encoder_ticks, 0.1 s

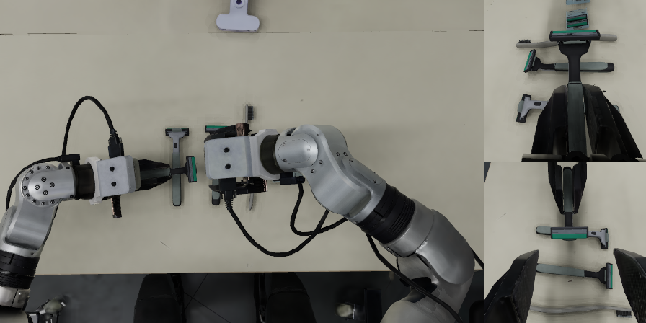R joints -66 -47 47 -9 29 37 53, 295 10 128, 4 73 -68, 98 9 15, 60. L joints -30 50 -20 6 -21 2 -65, 291 89 77, 15 -87 -48, -98 -9 -15, 13. Camera 159 -31 852, 19 0 -98, -2 -100 0
1294,1514,2583,1951,2380,2465,2654,60,1701,2614,1817,2111,1807,2076,1314,13

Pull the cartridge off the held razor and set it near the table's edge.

1294,1515,2583,1951,2380,2465,2654,60,1702,2617,1827,2109,1805,2076,1316,0
